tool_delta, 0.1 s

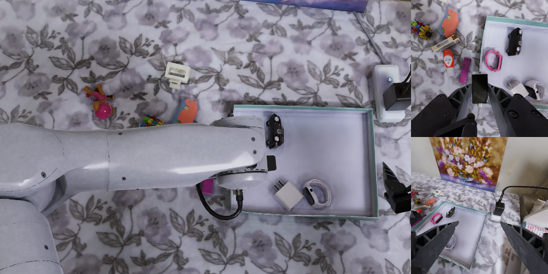R 347 885 254, -20 56 80, 97 -2 26, 78. L 53 1001 258, 0 99 13, 100 -1 8, 26. Camera 1091, 0 95 32, 100 0 0

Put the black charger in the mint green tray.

L489525505499501511474
